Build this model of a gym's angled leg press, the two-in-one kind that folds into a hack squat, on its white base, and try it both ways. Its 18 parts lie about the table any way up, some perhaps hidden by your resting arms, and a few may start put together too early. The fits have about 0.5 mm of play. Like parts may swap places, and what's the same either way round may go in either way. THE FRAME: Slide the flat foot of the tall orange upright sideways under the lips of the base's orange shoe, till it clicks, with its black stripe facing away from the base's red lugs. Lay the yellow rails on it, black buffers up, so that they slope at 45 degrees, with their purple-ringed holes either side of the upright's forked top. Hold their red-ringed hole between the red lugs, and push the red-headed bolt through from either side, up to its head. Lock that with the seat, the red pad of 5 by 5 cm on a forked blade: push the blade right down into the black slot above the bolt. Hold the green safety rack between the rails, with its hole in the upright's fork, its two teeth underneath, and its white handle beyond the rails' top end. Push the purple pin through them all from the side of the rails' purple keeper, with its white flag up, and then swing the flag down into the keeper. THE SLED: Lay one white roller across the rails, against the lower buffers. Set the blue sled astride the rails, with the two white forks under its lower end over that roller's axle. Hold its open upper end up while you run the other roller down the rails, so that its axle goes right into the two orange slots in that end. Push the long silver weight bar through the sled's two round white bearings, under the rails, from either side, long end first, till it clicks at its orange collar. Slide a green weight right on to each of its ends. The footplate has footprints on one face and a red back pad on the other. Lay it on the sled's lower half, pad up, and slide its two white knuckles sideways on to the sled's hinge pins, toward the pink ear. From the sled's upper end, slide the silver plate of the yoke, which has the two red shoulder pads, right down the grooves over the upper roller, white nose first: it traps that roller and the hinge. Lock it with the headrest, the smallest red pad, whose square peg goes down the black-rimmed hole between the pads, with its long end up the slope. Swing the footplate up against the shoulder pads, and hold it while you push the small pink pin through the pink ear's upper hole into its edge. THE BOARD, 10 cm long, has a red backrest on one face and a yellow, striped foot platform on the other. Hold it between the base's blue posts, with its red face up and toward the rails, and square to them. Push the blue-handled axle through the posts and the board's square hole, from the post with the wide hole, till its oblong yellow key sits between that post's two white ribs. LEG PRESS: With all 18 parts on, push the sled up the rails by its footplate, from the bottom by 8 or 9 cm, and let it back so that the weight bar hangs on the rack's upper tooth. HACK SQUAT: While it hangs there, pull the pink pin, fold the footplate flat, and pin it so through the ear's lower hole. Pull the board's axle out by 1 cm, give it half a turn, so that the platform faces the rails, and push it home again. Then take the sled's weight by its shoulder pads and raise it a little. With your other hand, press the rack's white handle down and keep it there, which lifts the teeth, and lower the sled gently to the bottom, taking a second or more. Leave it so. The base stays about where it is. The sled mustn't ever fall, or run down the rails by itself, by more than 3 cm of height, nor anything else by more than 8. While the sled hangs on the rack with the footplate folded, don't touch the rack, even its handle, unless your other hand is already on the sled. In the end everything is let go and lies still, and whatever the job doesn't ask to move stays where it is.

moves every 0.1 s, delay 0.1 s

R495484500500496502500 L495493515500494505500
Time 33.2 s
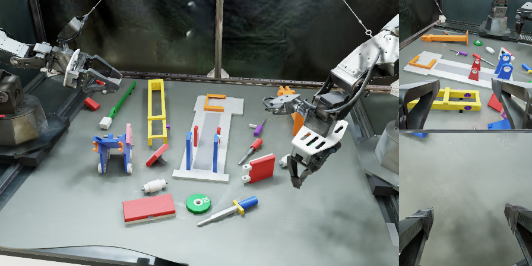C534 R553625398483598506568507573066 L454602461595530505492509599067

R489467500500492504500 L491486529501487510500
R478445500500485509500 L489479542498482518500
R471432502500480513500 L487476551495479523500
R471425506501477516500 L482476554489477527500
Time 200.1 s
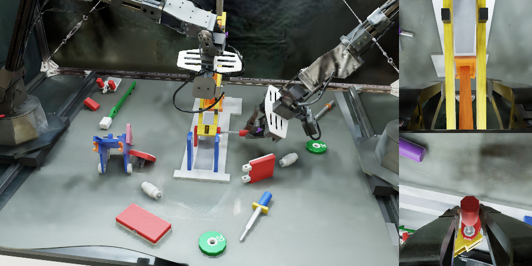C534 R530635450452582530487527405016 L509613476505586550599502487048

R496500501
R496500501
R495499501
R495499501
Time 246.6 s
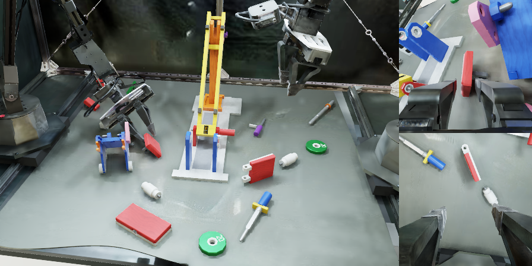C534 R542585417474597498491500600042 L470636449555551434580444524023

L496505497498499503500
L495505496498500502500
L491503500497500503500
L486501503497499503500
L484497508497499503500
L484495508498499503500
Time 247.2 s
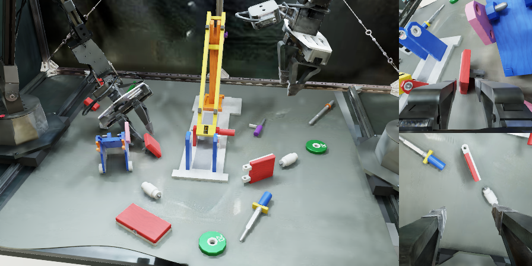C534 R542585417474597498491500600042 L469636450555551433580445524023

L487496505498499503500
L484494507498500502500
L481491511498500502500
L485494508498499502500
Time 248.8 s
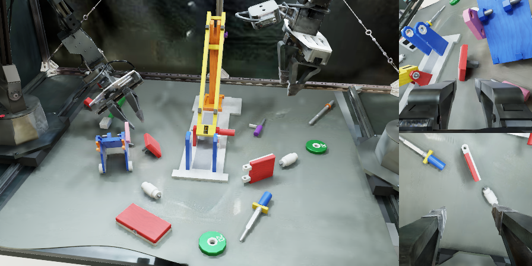C534 R542585417474597498491500600042 L463631457554552434581446524023

L497503495497499502500
L497503495497499502500
L497503495497499502500
L497503495497499502500
L497503495497499502500
L497503496
L498503497
L499502498
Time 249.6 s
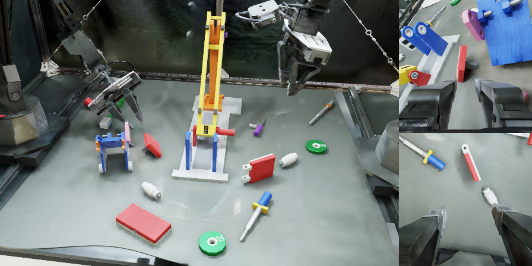C534 R542585417474597498491500600042 L462631456554551433581447525023

L499501498
L499501498
L499501498
hold
L496490500505509495540
L492478501509517490540
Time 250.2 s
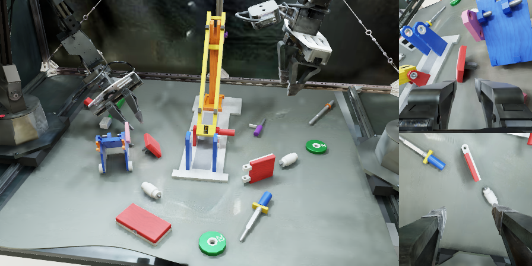C534 R542585417474597498491500600042 L461631456553551433581447525030

L494472498518530481529
L496474495523539475510
L497478490525545471500
L498480488525548469500
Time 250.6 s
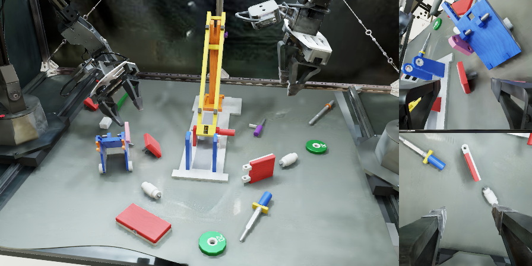C534 R542585417474597498491500600042 L458623454539554426568429484065

L499482488524550468500
L499484489523551468500
L499487490521551468500
L500488492520551469500
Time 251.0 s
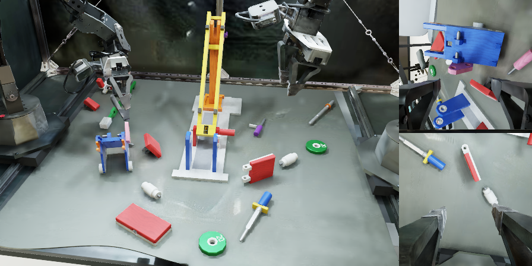C534 R542585417474597498491500600042 L456618449515564425510423437065

L500490495518552470500
L502491497517553470500
L503493499515554470500
L505493499514554471500
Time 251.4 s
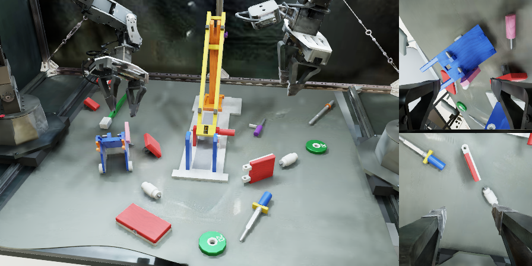C534 R542585417474597498491500600042 L455616446494576436441445441065

L507495501513555473500
L509497502512556474500
L512499503511557475500
L515500504510558477500
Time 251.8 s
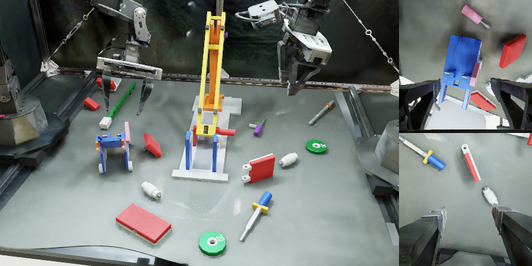C534 R542585417474597498491500600042 L455616446482587455403477493065

L518501504509559479500
L521502503509559480500
L524503502508559481500
L526505500508559483500
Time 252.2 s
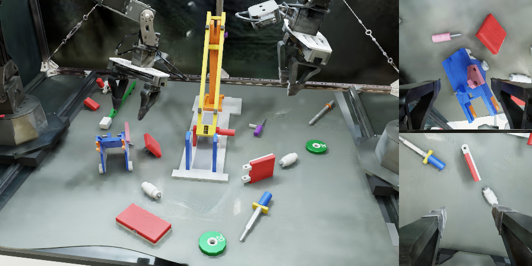C534 R542585417474597498491500600042 L459617446478595477421497561065

L527510500507551486500
L526515499507543488500
L520520500505527491500
L515522500503514494500
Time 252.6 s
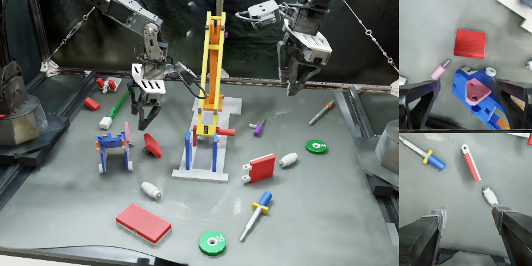C534 R542585417474597498491500600042 L465623446483598495469499595065

L509514501501506496500
L506506501501503497500
L506500501501502497500
L506499501501502498500
